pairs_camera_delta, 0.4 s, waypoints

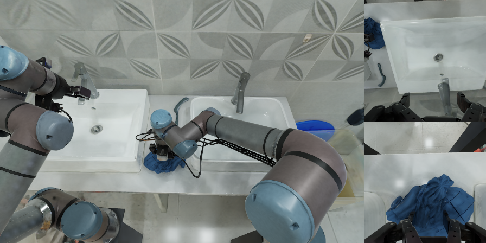R -74 163 974, 1 56 83, -100 -4 3, 55. L -386 -91 739, 0 11 99, -100 -6 1, 87. Camera 970, 0 -56 -83

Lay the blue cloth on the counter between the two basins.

R: position x=-1 y=-38 z=-54 rotation rx=+0.2 ry=-0.3 rz=+0.0 grip=+32 | L: grip=+1
